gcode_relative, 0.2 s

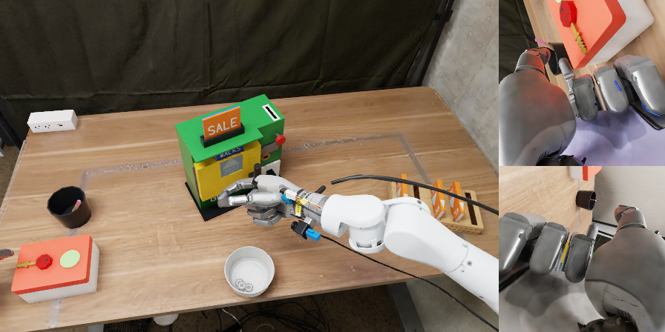R 464 70 242, -12 98 -18, -73 4 68, 30, tips -64 -140 230, -60 -179 231, -30 -142 132, -9 -145 129, 10 -152 121. L 494 544 124, 28 -94 -18, 50 30 -81, 17, tips -53 159 213, -52 184 214, -24 157 120, -4 160 116, 15 165 107. Camera 35 94 876, 62 -11 -77, -18 -98 0

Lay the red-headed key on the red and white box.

T1 G91 G1 X0.0 Y0.0 Z0.0 A0.0 B0.0 C0.0 S32.3
T2 G91 G1 X0.4 Y4.6 Z0.2 A0.0 B0.0 C0.0 S20.0
